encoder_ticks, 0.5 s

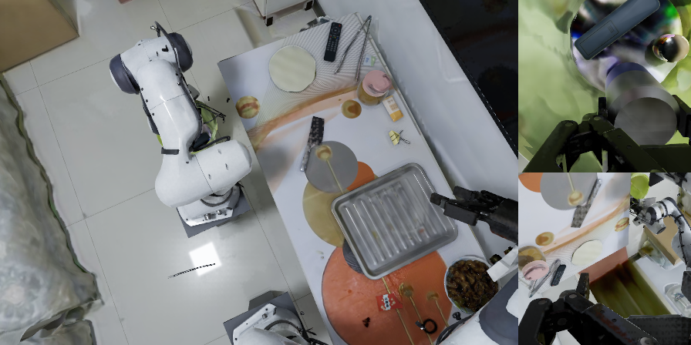R joints 41 -3 -37 -105 42 86 -73, 470 -39 446, -29 66 -69, -86 12 49, 88. L joints 91 70 1 -120 7 191 15, -4 678 -287, 0 0 -100, -93 38 0, 60. Camera 53 30 1194, 9 19 -98, 91 -42 0
2518,2018,1623,854,2520,3026,1221,88,3086,2844,2056,681,2125,4216,2218,60

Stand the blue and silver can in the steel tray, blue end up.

2518,2018,1623,854,2520,3026,1221,88,3095,2588,2048,493,2132,4144,2217,60
